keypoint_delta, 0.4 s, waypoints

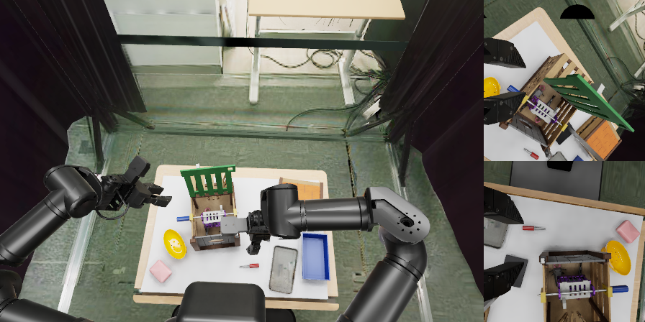R 23 1052 255, -18 98 -2, -9 1 100, 62. L -270 990 389, 36 88 30, 71 -6 -70, 40. Camera 1292, 0 88 47, 100 0 0

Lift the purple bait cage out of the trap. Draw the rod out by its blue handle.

R395492582497500496493499505 L472586482517491449557488486
